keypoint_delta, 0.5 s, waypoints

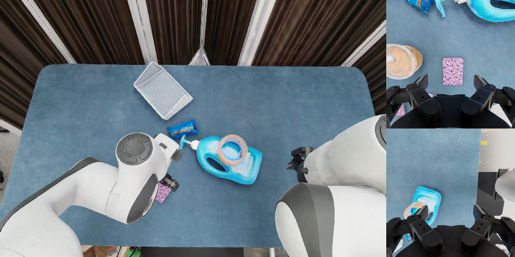R 227 579 76, -1 100 -3, -1 -3 -100, 85. L -124 762 132, -1 100 1, 82 1 -58, 85. Camera 874, -2 93 36, 100 2 0

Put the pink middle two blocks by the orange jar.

L496482487503500495496501501
